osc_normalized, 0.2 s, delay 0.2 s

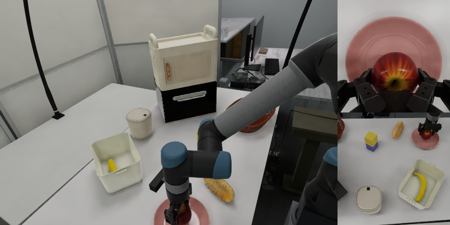R 432 342 66, 1 0 -100, 0 -100 0, 73. Camera 170 690 758, 51 -68 -53, -83 -55 -10

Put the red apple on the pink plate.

[0.005, -0.004, -0.012, 0.000, 0.000, 0.000, 0.21]
